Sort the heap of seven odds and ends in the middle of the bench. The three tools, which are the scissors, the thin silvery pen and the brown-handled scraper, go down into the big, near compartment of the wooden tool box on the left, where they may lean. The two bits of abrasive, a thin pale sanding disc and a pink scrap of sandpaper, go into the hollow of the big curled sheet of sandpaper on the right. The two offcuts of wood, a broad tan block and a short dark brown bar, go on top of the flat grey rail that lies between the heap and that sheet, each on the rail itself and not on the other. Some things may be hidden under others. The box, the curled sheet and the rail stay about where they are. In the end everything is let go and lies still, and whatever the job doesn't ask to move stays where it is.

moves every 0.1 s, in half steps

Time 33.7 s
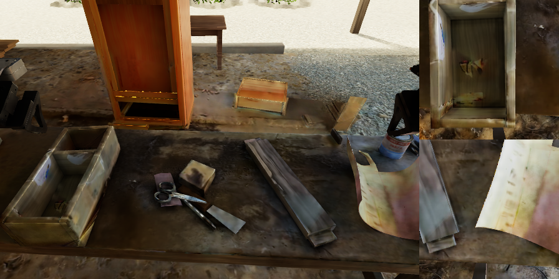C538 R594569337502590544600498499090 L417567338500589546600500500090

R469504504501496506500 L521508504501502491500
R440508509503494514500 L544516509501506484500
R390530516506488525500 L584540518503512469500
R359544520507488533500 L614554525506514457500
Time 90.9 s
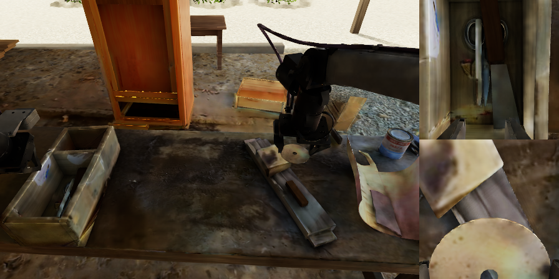C538 R559607367507598518598496482069 L411592340501589546600499501022

R650450532533504504490 L498492506510502504500
R650456532534502503490 L498492506506502502500
R652454533535502501490 L498496503
R654452534536502499490
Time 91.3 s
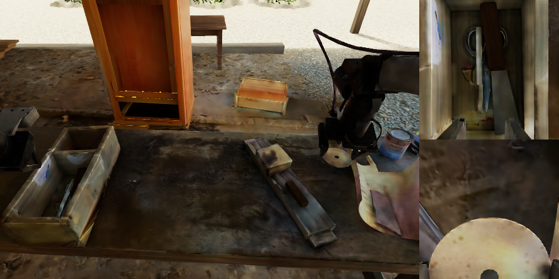C538 R587610367508598519597497474069 L411591341500587549600499500022

R653446536535502496490
R656442535535502494490
R638456536533500493490
R624474536531498492490
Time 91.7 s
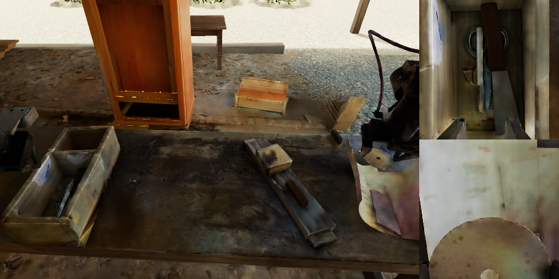C538 R612612367511597523594497467069 L410591341500587549600499500022

R589482540529496492490
R562482540529496492490
R533470538526494493490
R516460534525494494490
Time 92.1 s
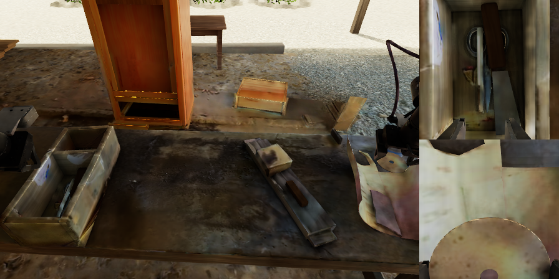C538 R621616369511596525594497467069 L410591341500587549600499500022

R511454531523496493490
R511452528522498495490
R512452526522498495490
R510454525520498494490
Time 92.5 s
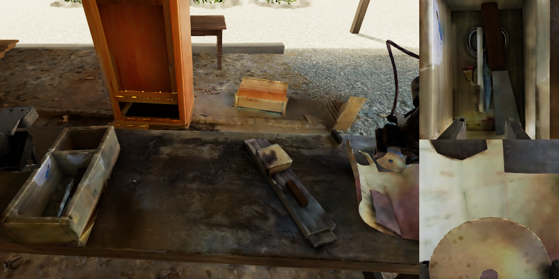C538 R621616370511596527595498468069 L410591341500587549600499500022

R509454523520500494490
R505456518518500495490
R504462512512500496490
R504476505507500497490
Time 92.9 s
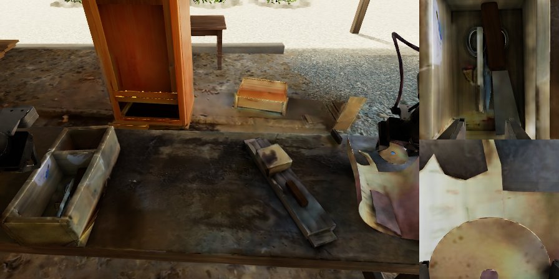C538 R622611372513593534595498469069 L410592341500587548600499500022

R502492501
hold
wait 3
R500524500493500503490
R501552498488500504490
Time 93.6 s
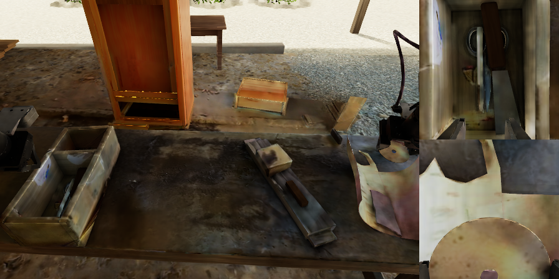C538 R622610373513593535595498468069 L410591341500587548600499500022

R499588497479500508490
R499620494471500512490
R499628494469500511490
R499616494472500511490
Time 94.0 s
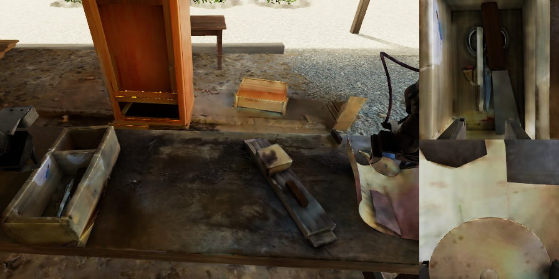C538 R622625372509597523595499469069 L410591341500587548600499500022

R498586496480500509490
R499564497485500505490
R499544494490500505490
R499532494491500504490
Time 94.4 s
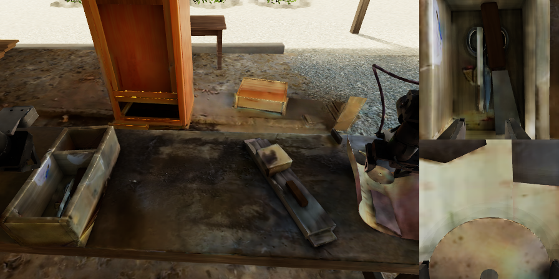C538 R622632373507598518595499469069 L410591341500587548600499500022

R497528493493500503490
R496528491493500503490
R496530488491500504490
R496530488491500504490
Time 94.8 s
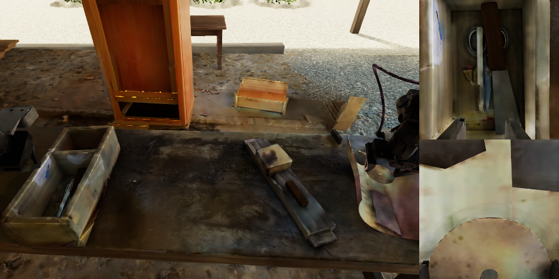C538 R623632373507598518595499469069 L410591341500587548600499500022

R494528487491500504490
R495518490493500503490
R497506493
R497504493
